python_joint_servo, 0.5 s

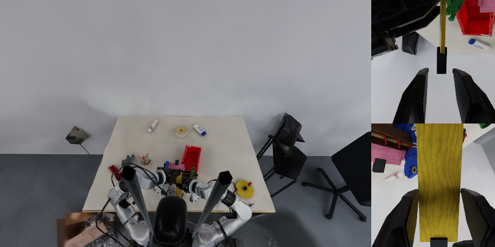R joints -91 -79 44 -29 -30 -46 32, 240 -9 250, 38 72 -58, -69 64 35, 39. L joints -113 69 -47 -7 5 -54 -64, 255 17 319, 49 -61 -62, 57 77 -29, 26. Camera -49 -47 1061, 65 3 -76, 6 -100 1
right.servo_j([-1.586, -1.381, 0.762, -0.500, -0.526, -0.802, 0.560])
right.gripper.move(0.039)
left.servo_j([-1.977, 1.198, -0.820, -0.126, 0.086, -0.937, -1.118])
left.gripper.move(0.026)

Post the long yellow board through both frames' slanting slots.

right.gripper.move(0.000)
left.servo_j([-1.919, 1.109, -0.823, -0.110, 0.213, -0.900, -1.063])
